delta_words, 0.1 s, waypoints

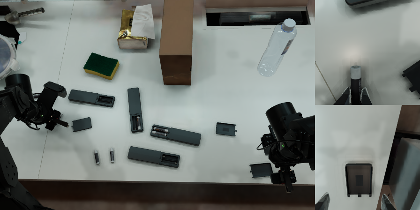R 258 805 199, 0 100 -2, 8 -2 -100, 55. L -375 850 359, 10 97 20, 91 -1 -42, 9. Camera 864, -5 90 43, 100 6 0

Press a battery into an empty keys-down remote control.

R right 0 tipaway 0 close 1 L right 30 up 50 near 10 tipnear 1 cw 7 tipleft 3 close 9
